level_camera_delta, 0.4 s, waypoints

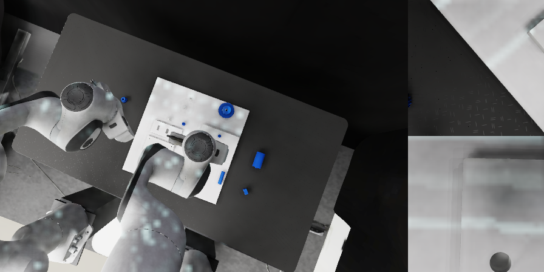R -23 828 3, -3 100 1, 95 4 -32, 8. L -290 803 109, -1 100 -1, 48 0 -88, 37. Camera 910, 0 100 5, 100 0 0

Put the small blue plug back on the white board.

R445514588498501496492 L412490504501498499502
